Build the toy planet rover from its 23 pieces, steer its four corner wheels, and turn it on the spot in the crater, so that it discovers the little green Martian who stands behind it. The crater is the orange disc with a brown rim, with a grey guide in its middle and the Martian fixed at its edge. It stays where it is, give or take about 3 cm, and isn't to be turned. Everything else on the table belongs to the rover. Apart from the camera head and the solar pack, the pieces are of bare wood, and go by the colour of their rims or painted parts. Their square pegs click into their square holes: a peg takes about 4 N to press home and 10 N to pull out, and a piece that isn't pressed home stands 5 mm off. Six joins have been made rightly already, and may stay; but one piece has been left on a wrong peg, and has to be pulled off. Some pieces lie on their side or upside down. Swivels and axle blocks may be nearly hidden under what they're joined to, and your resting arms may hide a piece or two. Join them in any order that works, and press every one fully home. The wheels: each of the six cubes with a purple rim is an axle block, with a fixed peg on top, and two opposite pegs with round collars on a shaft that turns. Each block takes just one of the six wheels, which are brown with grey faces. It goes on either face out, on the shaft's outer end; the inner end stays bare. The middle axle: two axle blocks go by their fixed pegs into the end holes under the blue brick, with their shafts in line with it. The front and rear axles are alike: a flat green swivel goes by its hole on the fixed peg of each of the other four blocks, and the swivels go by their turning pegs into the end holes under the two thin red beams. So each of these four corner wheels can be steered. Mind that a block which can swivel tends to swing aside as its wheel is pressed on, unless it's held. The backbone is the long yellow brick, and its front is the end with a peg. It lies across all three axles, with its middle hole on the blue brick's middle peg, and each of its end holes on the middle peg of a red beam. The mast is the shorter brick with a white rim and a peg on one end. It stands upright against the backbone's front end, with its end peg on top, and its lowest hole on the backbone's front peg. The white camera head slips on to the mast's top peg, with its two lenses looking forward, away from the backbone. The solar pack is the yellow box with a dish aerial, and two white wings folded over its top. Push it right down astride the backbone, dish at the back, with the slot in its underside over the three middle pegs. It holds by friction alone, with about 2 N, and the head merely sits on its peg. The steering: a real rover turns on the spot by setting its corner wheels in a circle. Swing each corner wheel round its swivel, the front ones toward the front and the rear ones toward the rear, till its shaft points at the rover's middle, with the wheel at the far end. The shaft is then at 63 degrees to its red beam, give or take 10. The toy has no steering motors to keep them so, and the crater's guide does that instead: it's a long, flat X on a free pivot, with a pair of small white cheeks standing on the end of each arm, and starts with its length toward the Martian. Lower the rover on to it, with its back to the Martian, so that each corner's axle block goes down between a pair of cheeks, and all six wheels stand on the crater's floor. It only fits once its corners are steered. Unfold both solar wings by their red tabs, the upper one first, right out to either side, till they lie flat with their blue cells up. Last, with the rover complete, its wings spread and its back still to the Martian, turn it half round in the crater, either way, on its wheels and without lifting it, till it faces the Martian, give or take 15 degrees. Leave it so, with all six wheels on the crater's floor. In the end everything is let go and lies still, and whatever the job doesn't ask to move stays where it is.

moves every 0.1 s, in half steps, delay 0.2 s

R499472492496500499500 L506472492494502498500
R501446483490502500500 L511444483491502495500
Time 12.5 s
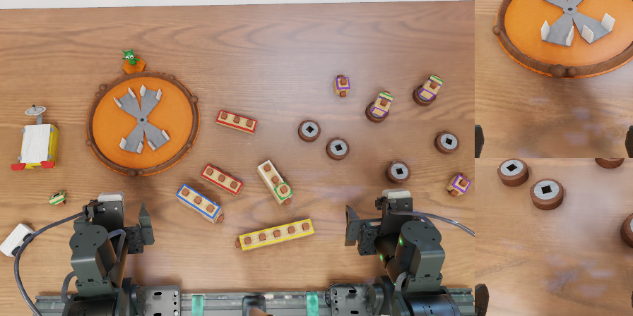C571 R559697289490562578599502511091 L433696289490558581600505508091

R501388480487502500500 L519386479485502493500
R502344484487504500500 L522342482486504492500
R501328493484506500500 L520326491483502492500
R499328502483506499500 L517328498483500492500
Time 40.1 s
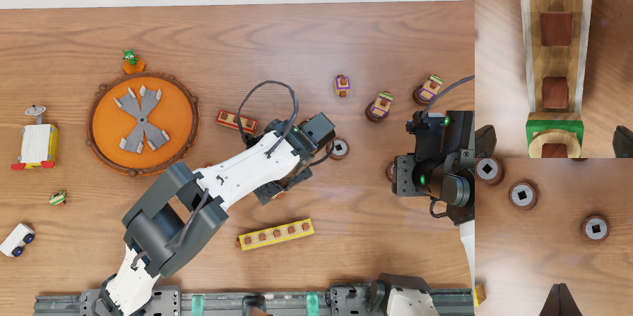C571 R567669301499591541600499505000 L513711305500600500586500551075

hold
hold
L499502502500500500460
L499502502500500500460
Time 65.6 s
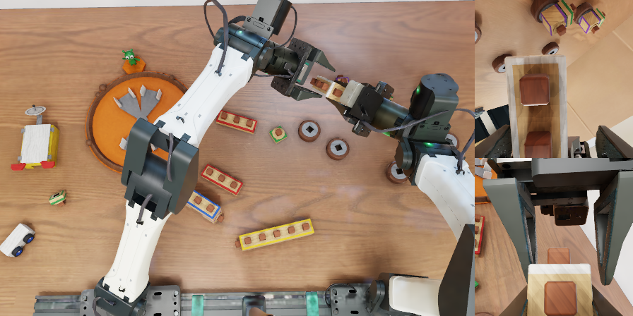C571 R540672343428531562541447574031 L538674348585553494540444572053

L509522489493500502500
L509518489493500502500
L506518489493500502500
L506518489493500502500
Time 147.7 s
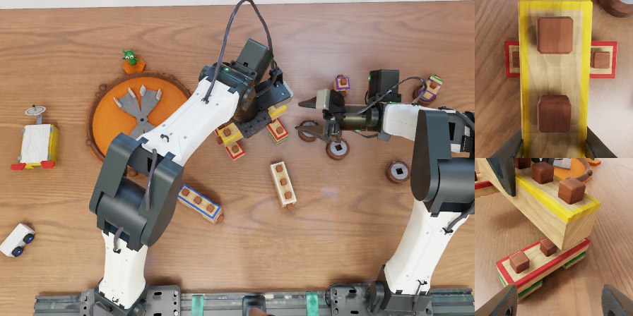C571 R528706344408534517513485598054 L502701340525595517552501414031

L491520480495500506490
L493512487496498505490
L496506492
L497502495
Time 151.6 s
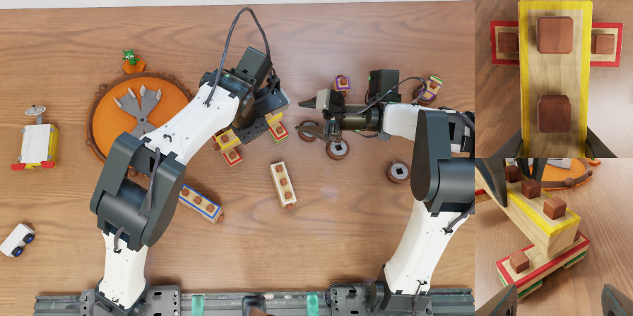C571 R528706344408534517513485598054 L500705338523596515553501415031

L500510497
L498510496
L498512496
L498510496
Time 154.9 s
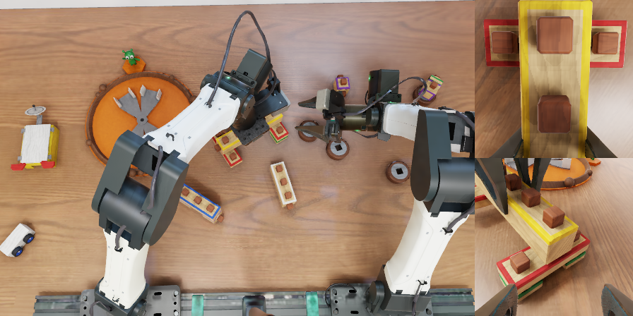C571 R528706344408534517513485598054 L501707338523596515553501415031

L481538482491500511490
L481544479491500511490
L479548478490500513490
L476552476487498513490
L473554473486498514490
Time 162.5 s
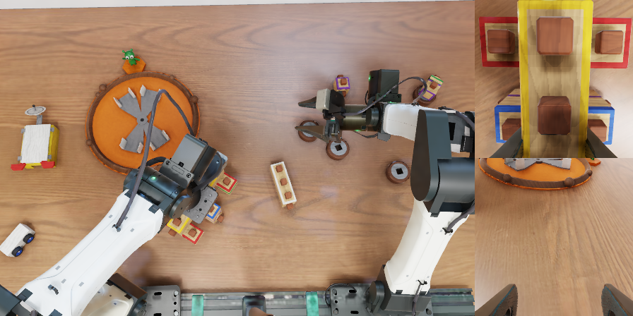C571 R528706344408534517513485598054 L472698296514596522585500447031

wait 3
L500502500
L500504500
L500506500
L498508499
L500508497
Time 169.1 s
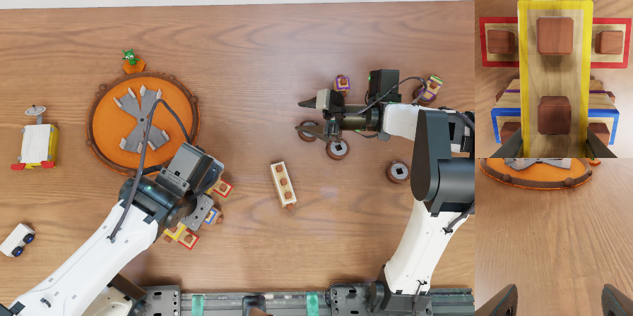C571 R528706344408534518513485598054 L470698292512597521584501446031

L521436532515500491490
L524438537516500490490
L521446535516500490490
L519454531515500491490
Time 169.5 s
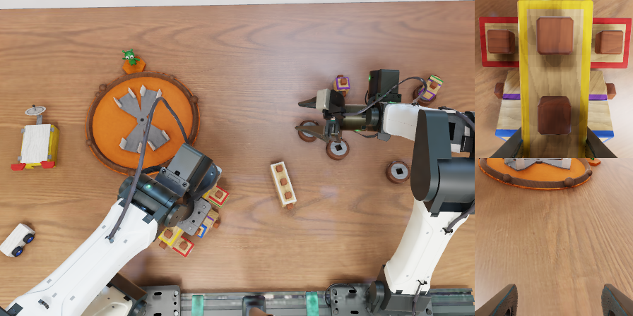C571 R528706344408534518513485598054 L469697290510598518584501446031

L519456528515500491490
L519456528515500491490
L519456528513500490490
L516462525512500492490
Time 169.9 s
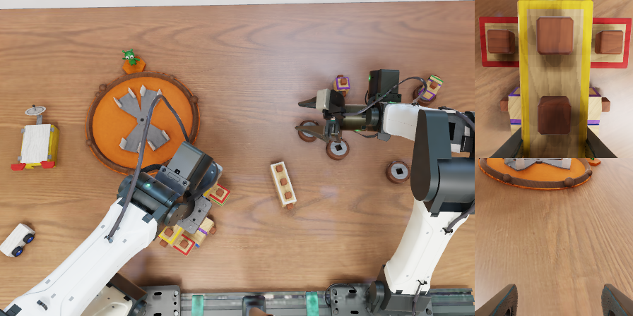C571 R528706344408534518513485598054 L469696291511598519584501446031

L509478515508500493490
L503490505
L503496502
L503498502
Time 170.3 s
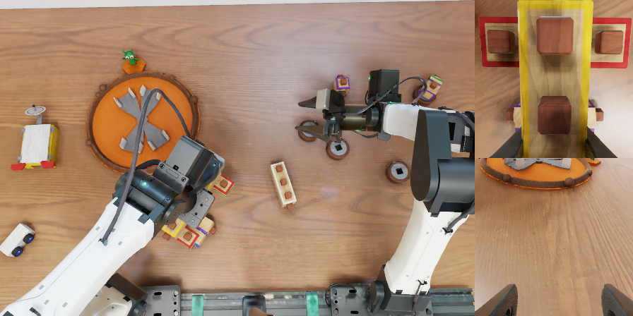C571 R528706344408534518513485598054 L471691293514596524584501446031

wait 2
R473490489493498492505 L478484515504488498490
R446482478487496484505 L452468528505476497490
R406466454477498471508 L427456534508466496490
R374444433473498460506 L421454532508466496490
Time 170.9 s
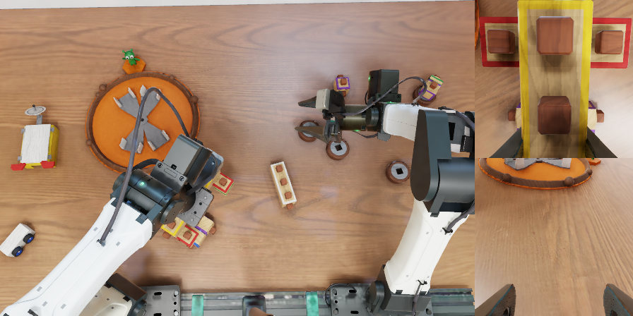C571 R526707343408536516512488599058 L468689296514596526587501451031

R372434411470508454509 L448472517504480498490
R383438402473518450506 L478488505501492498490
R408446391474528452509 L495500496
R423446385479536453507 L497504495
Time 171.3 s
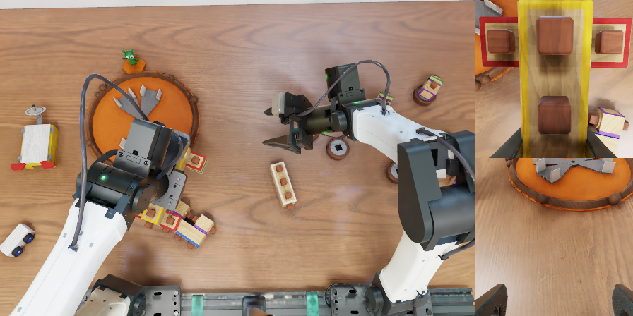C571 R503695328417555505504498600070 L459683300511594532594501465031

R446442378487544459510 L495504496
R461436375493550464507 L495504496
R488432376500556474510 L497504495
R505430381504562482507 L498502496
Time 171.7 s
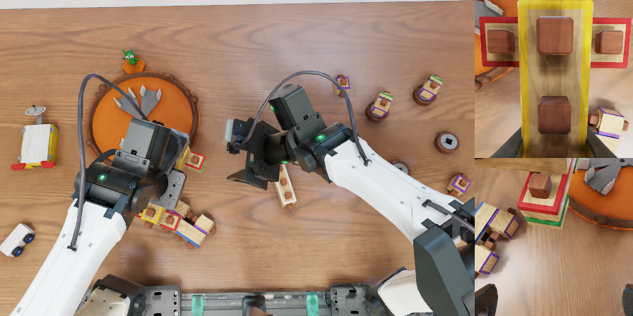C571 R489684304431572507513503599082 L459683300511594532594501465031

R524440409506560492500 L498502496
R530448437506556499500 L498504499
R530476478504546498500
R524494501504532498500
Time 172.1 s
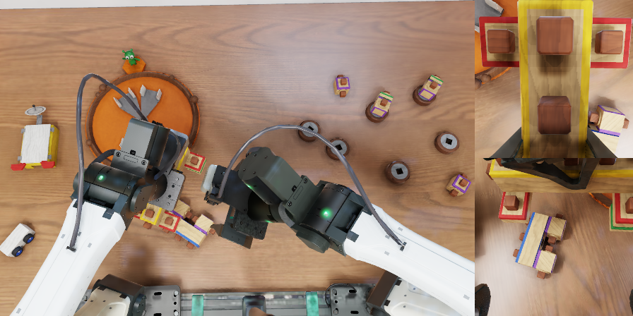C571 R488672283437575521531500595089 L458683300511594532593501464031

R518504512502522497500
R515504507502514497500
R512502502504510498500
R510502500504508498500
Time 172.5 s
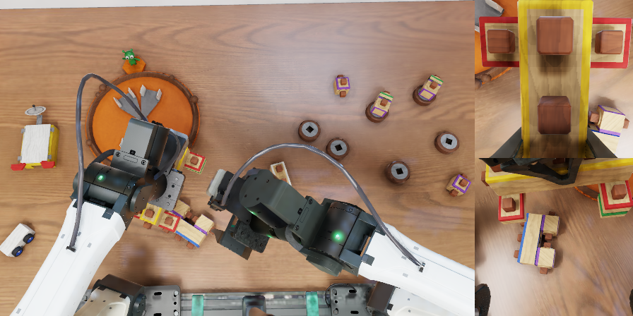C571 R489671283440575528541500591089 L458683300511594532593501464031

R508500499
R507498501
hold
hold
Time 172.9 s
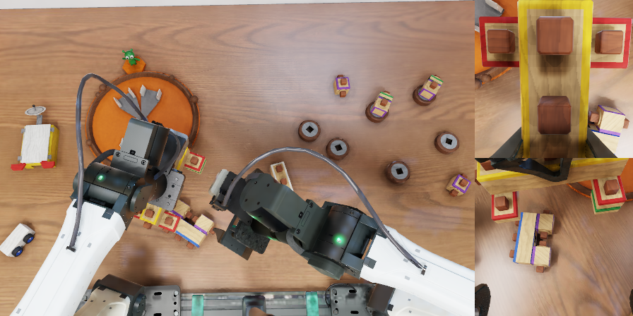C571 R490671283441575531545498589089 L458683300511594532593501464031

hold
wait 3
R485522496495500496500 L472488503502488501490
R472546493493502492500 L444472509504478498490
R454592487488506486500 L403446507510460497490
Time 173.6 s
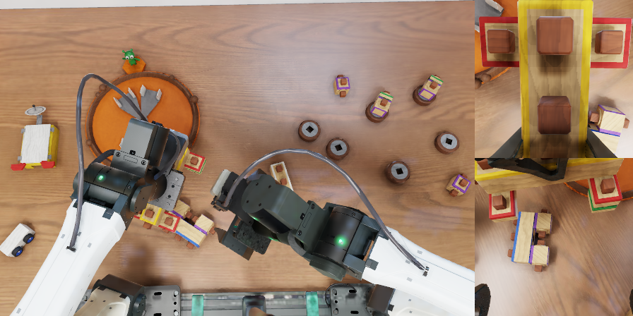C571 R491671282442575531545498589089 L457683300511594532594501466031

R447626483485510480500 L381420505517452498490
R455646477484512475496 L392410504523456500490
R464648471487516474500 L413416500522464502490
R476622476492516481500 L453444498514482501490
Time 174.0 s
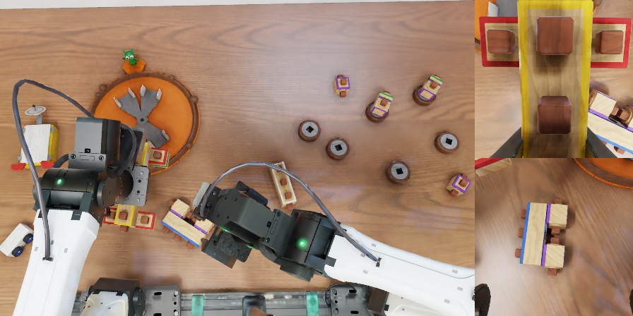C571 R482688278449582526545500589088 L438676299502593536600501494031

R485598480495514483500 L482464504510494500490
R494556495497512490500 L499474507507502501490
R496528502500510497500 L502476507507502501490
R497510508502506501500 L502476507507502501490
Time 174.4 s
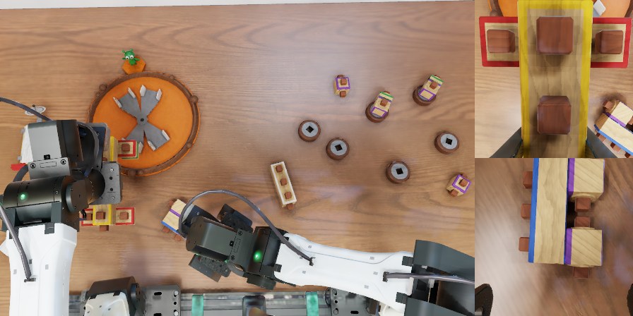C571 R479705273460588524548498587086 L432672298498592539600501503031

R498508506 L502476507507502501490
R499508504 L501478506
R496506505 L500486503
R498508503 L502494501
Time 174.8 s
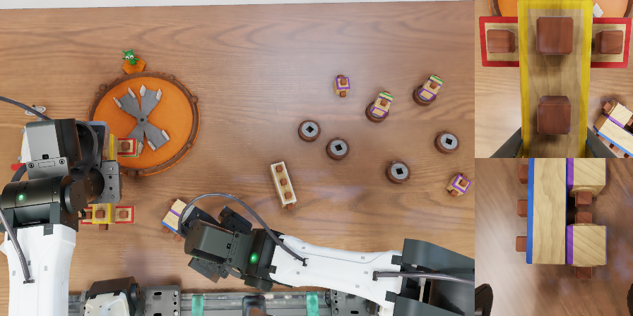C571 R479705274459588525550498586086 L432670299498591542600501502031

R499506502
R499504502
hold
hold
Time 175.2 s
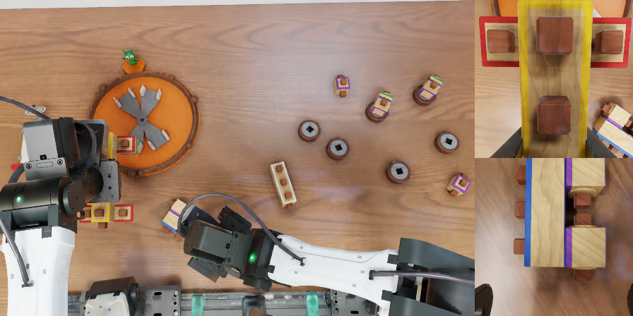C571 R479706274460588526551498586086 L432670299498591542600501502031

hold
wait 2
R495506503
R489512507
R484522510
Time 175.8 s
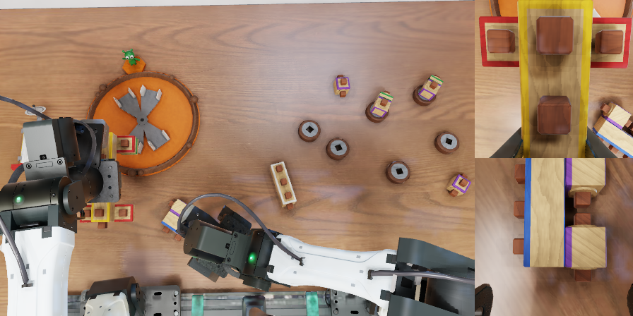C571 R479707274460588526551498586086 L432669299498591542600501502031

R480526512502500501500
R479522514
R479516514
R486506512
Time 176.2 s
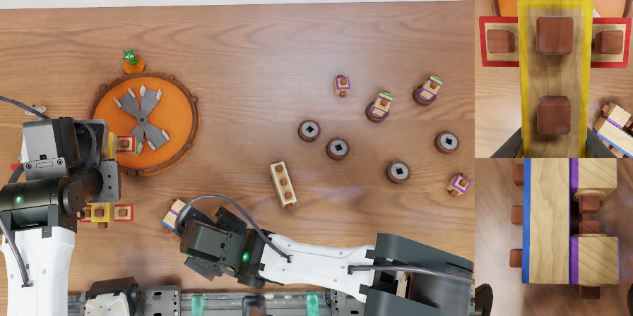C571 R476712275460588526551498586086 L432669299498591542600501502031

R488494508
R485486509
R485484509503500505500
R485484509503500505500
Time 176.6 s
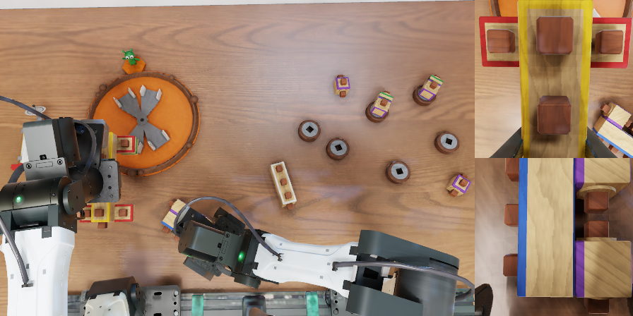C571 R476714275461588526551498586086 L432669299498591542600501502031

R487486510
R488486508
R492490507
R496494505
R499496504
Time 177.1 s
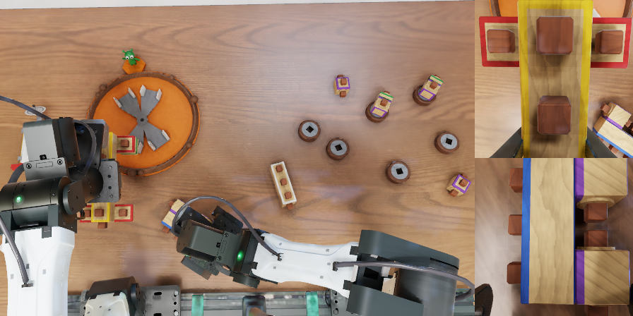C571 R474713275459587526551498586086 L432669299498591542600501502031

R499496504
R500496503
hold
hold
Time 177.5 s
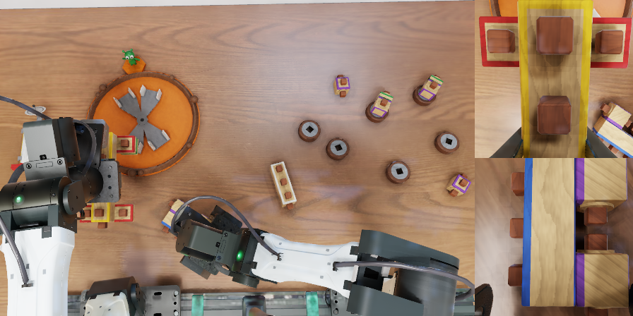C571 R474713276459587527551497586086 L432669299498591542600501502031

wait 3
R496504502
R495508503
R492518507
R491530508
R494536508497500495500
R498536503497500495500
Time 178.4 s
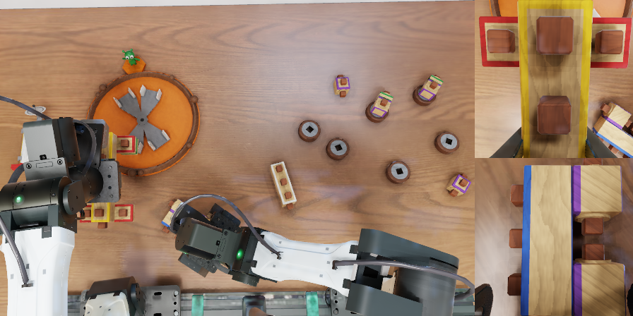C571 R472713277457586528551498586086 L432669299498591542600501502031

R498526499
R500520497
R504516495
R504516495495498496500
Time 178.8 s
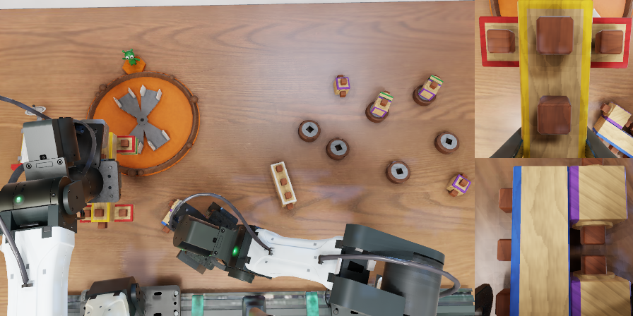C571 R472716278458586528552498586086 L432669299498591542600501502031

R502516494495498496500
R502516494
R502514494
R501508493
R501504496
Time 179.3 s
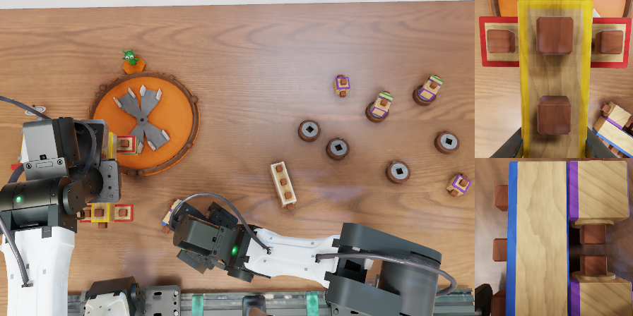C571 R472717278459587527552498586086 L432669299498591542600501502031

hold
hold
hold
hold
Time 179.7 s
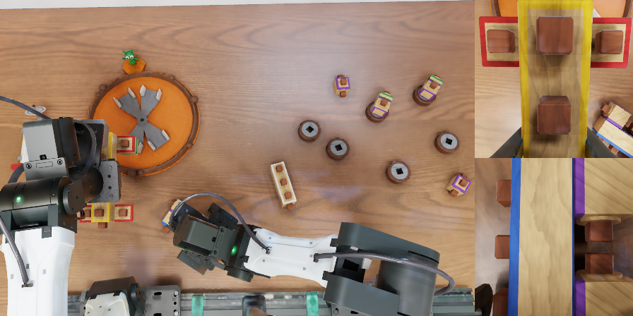C571 R472717278459587526551499586086 L432669299498591542600501502031

R500502500500500500460
R500500500500500500460
R503502500501500498460
R502500501501500498460
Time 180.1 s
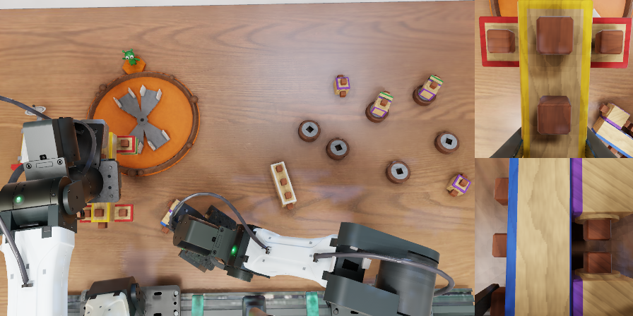C571 R472717278458587526551499586074 L432669299498591542600501502031

R502500501501502498460
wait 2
R502490501
R502482501
R499460502
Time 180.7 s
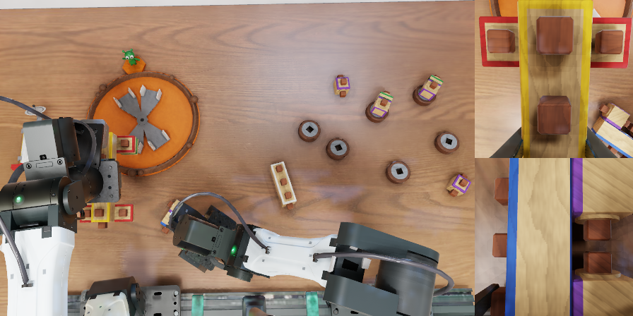C571 R472717278459588526551499586074 L432669299498591542600501502031

R499438502
R498424503503500505490
R488414506506500512490
R481426508506500515490
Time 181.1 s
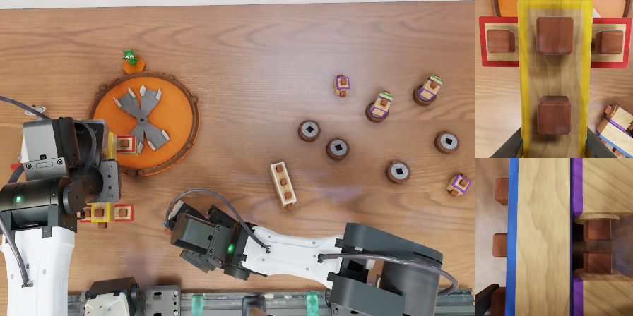C571 R475714277465591524551497586074 L432669299498591542600501502031

R482446506504500514490
R488464506503500510490
R492470504504500508490
R489468504504500508490
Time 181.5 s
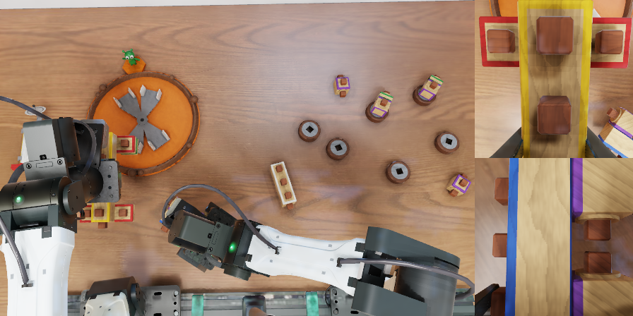C571 R473709277462589525551498586074 L432669299498591542600501502031

R489468504503500510490
R489470504504500508490
R492480504502500507490
R496490502
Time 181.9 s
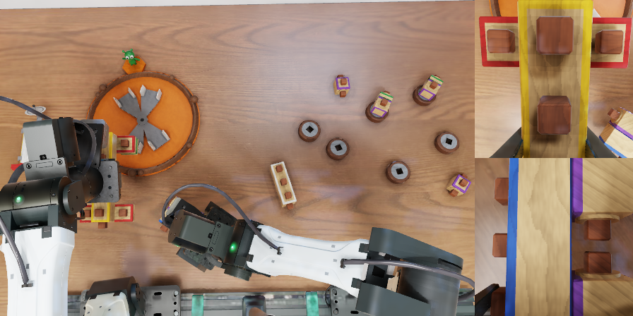C571 R472706277460588525551498586074 L432669299498591542600501502031

hold
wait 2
R498486512487512500490
R497470523474524500490
R493452538453544504490
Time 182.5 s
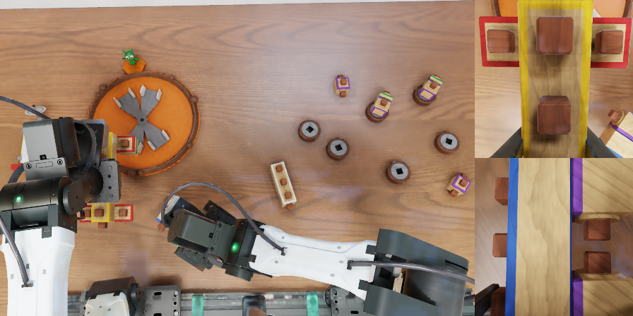C571 R472705278460588525551499586074 L432669299498591542600501502031

R491446541438558507490
R494468543425570507490
R497498539417576505490
R501520534411578503490
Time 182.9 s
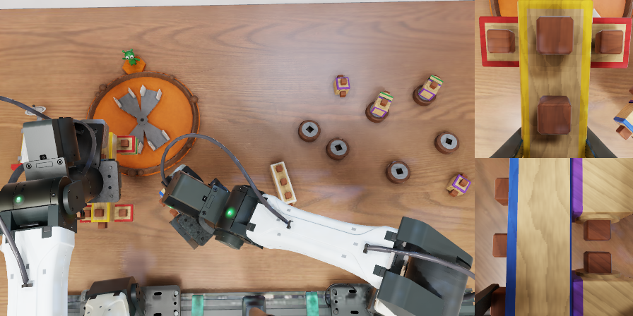C571 R472692288464592515573517567074 L432669299498591542600501502031

R502524530409580505490
R501514531409582505490
R502508532409582505490
R503502538409582505490
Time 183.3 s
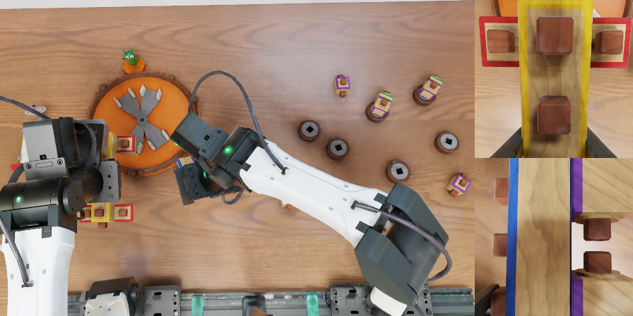C571 R475691298465593493591536519074 L432669299498591542600501502031

R505500539408582504490
R508496542407580505490
R509492543407580505490
R513490548405580507490
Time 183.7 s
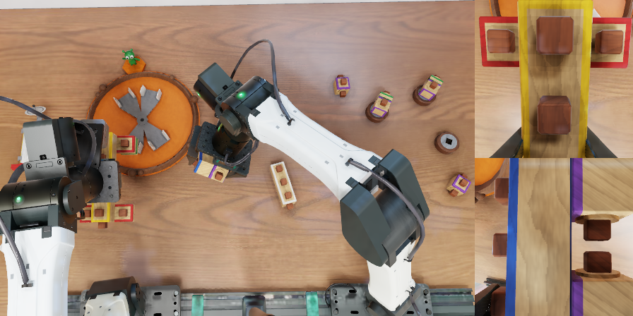C571 R478687309456586474587534464074 L432669299498591542600501502031

R515488552403580507490
R519504556401578509490
R521520560400576510490
R522542553406568512490
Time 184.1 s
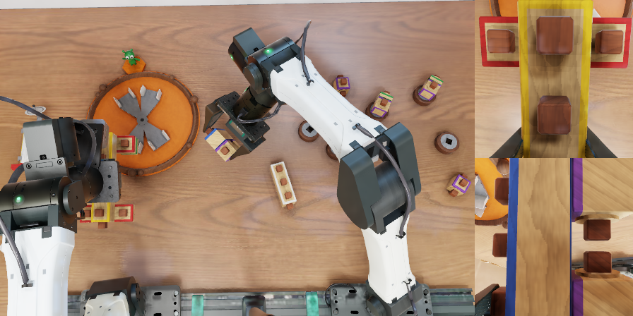C571 R483683323440571464561513422074 L432669299498591542600501502031

R520556546412558512490
R507560523431540509490
R497562510449526510490
R490552497465516508490
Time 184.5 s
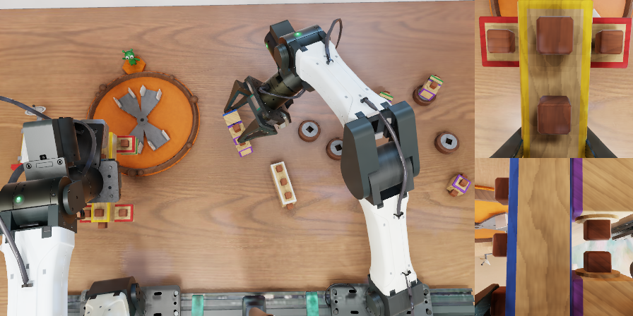C571 R490690334426556463533482407074 L432669299498591542600501502031

R491550485471510508490
R495546481472506503490
R496540479472504503490
R496536479475504503490
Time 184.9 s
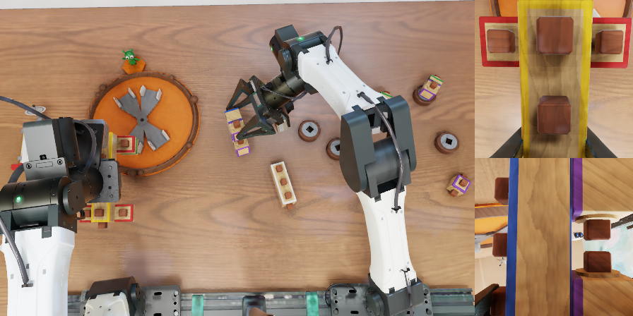C571 R489694336423552464529479407074 L432669299498591542600501502031

R496532482478504503490
R498530480476504501490
R498530480478504503490
R498528483480502502490
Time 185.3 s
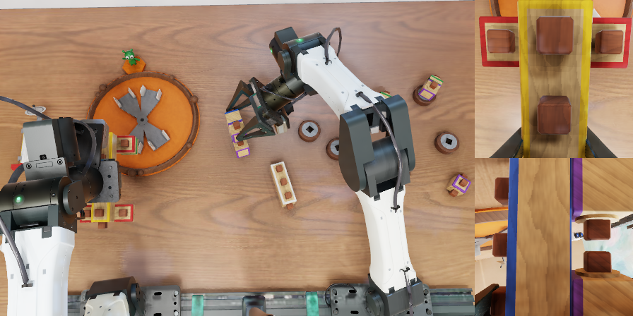C571 R489695335422551464529477407074 L432669299498591542600501502031

R499518489486502502490
R498506496
R498506496
R500506497
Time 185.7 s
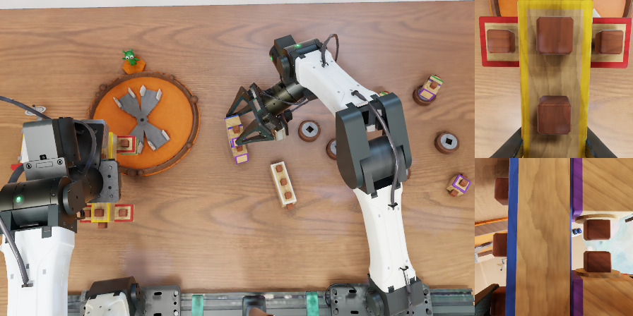C571 R489697334421547461528471408074 L432669299498591542600501502031

R500506497
R500506497
R500506497
R501504498
R501504498
R500504500
R500504500
R500504500
R500504500
R502504501
R503504500
R502504501
R500504500
R502504501
R500502500
R500500500
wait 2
R500500500500500500516
R500500500500500500516
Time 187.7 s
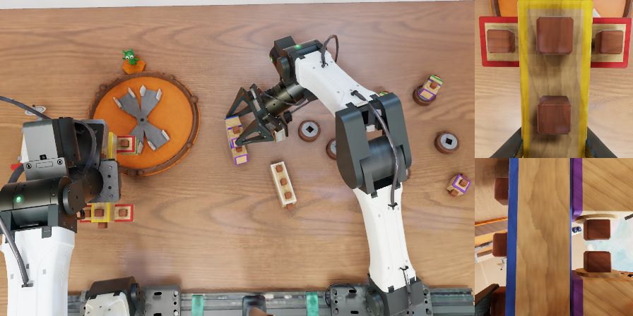C571 R489697334421546461528470409074 L432669299498591542600501502031

R500500500500500500514
R499492502
R496488502
R496486502
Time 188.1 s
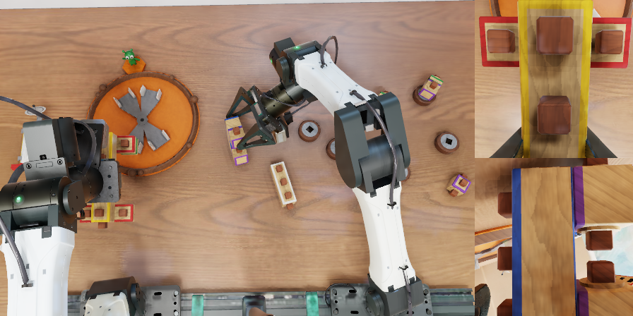C571 R489699333422548460527469409089 L432669299498591542600501502031

R502484504
R508480506
R516476512
R524470521506500505500
R530470529508500506500
R535476530508500506500
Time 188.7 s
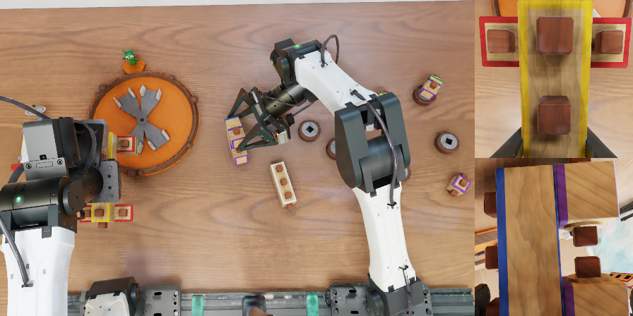C571 R491697333422547459527466410089 L432669299498591542600501502031

R533478529511498506500
R533476526513498506500
R531452509528490504500
R531430494539482503500
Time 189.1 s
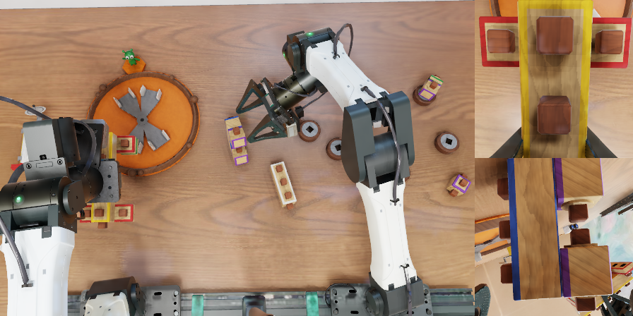C571 R496693336421546459527466410089 L432669299498591542600501502031

R525400469561466500500
R523368452581456501500
R511390450589440494500
R500434452588430486500
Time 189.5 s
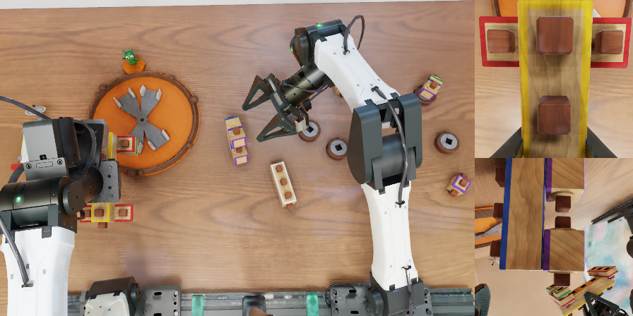C571 R500683333426554461537484408089 L432669299498591542600501502031

R488486470585420476493
R487506490586416471493
R491498508590414470493
R494496518589412468500
